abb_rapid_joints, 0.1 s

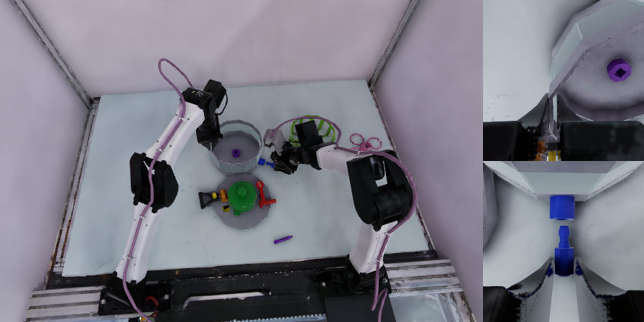R joints 14 109 60 -6 -33 -41, 392 -138 23, 33 64 -70, 90 -44 3, 17. L joints -27 147 144 -77 -8 -29, 456 85 76, 23 3 -97, 7 -100 -2, 3. Camera -91 5 923, 49 -2 -87, -7 -100 -1
T_ROB_R: MoveAbsJ [14.4,109.4,59.9,-6.4,-33.1,-40.6], vmax, fine, tool0;
T_ROB_R: g_MoveTo 17.3;
T_ROB_L: MoveAbsJ [-26.8,147.5,144.4,-76.5,-8.5,-29.2], vmax, fine, tool0;
T_ROB_L: g_MoveTo 3.0;

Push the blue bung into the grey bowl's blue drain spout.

T_ROB_R: MoveAbsJ [14.6,109.7,60.0,-6.0,-33.0,-40.5], vmax, fine, tool0;
T_ROB_R: g_MoveTo 3.4;
T_ROB_L: MoveAbsJ [-27.5,149.9,143.0,-77.5,-9.0,-29.6], vmax, fine, tool0;
T_ROB_L: g_MoveTo 0.0;
